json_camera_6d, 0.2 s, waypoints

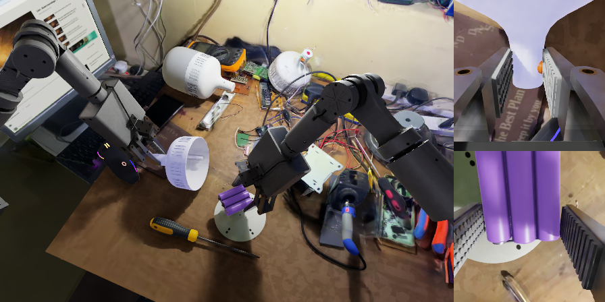R 38 101 608, -35 53 77, -39 -83 40, 55. L -170 10 641, 33 55 77, -26 83 -49, 23. Camera 623, 0 -51 -86
{"right": {"position": [0.038, 0.101, 0.608], "rotation": [-0.854, 0.163, -0.495, -0.388, -0.832, 0.396], "gripper": 0.055}, "left": {"position": [-0.170, 0.010, 0.641], "rotation": [0.907, 0.035, -0.419, -0.257, 0.834, -0.487], "gripper": 0.023}}

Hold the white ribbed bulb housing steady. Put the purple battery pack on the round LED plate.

{"right": {"position": [0.046, 0.125, 0.610], "rotation": [-0.854, 0.163, -0.494, -0.388, -0.833, 0.395], "gripper": 0.043}, "left": {"position": [-0.175, 0.013, 0.649], "rotation": [0.875, -0.016, -0.483, -0.257, 0.831, -0.494], "gripper": 0.020}}
